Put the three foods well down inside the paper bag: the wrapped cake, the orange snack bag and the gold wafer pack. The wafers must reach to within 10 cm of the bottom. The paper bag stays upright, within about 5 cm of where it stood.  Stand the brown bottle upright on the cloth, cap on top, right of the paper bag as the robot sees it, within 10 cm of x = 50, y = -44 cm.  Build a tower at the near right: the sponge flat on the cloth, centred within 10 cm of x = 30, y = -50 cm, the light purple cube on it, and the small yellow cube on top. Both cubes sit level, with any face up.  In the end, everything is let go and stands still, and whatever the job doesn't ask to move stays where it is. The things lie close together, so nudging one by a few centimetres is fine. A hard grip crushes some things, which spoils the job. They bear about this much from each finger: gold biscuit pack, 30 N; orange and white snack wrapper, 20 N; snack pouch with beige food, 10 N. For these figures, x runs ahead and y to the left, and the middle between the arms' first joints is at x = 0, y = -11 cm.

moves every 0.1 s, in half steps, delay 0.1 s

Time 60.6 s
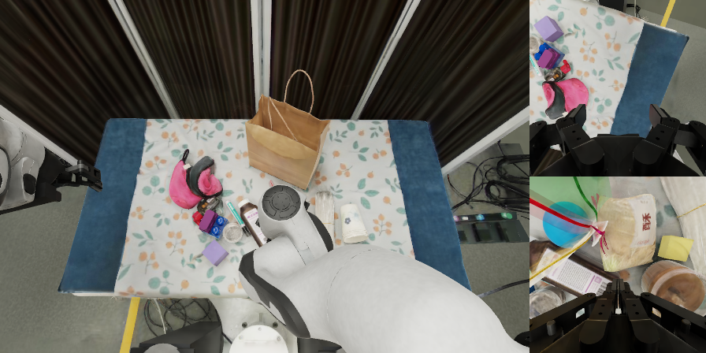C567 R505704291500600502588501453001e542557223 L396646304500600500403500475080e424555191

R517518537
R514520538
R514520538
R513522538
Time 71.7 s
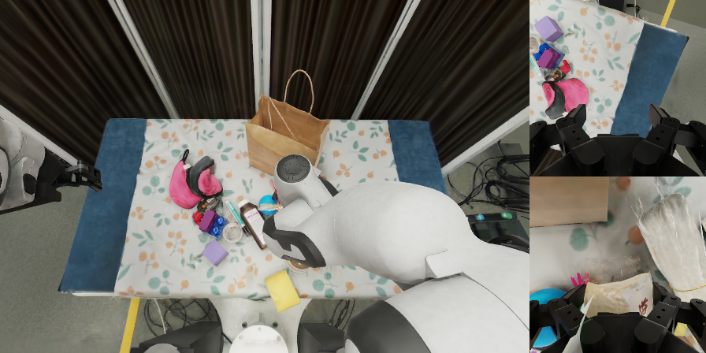C567 R520715311510599500585492448081e542565243 L396646304500600500403500475080e424555191

R502498496
R502498496
R502498496
R502498496
R502498496
R502498496
R502498496500500500483
R502498496500500500483
R502498496500500500484
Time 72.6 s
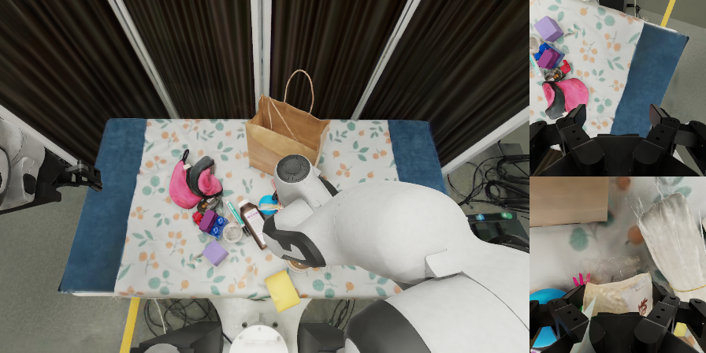C567 R520715311510599500585491448072e542565243 L396646304500600500403500475080e424555191

R502498496
R502498496
hold
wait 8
R499496502
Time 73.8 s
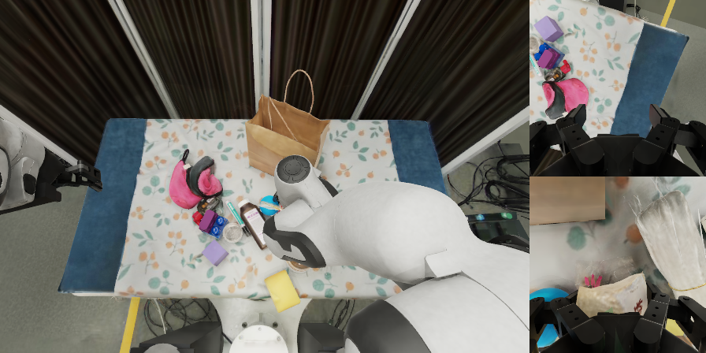C567 R520715311510599500585491448064e542565243 L396646304500600500403500475080e424555191

R499496502
R499496502
R499496502
R499496502
R499496502
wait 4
